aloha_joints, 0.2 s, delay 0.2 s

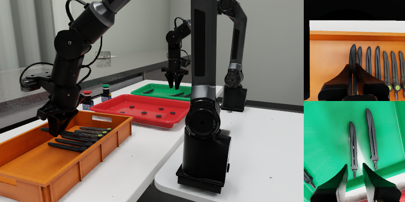R joints -2 94 -54 -4 58 113, 265 -315 61, -1 -4 -100, -94 35 0, 27. L joints 8 97 -52 -11 26 10, 352 330 66, 39 2 -92, 8 -100 1, 12. Camera -89 745 293, 39 -88 -27, -91 -41 0
[0.144, 1.700, -0.903, -0.189, 0.459, 0.169, 0.12, -0.038, 1.636, -0.934, -0.070, 1.009, 1.964, 0.27]

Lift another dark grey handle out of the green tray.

[0.144, 1.702, -0.901, -0.172, 0.426, 0.161, 0.00, -0.038, 1.636, -0.930, -0.082, 0.999, 1.965, 0.28]
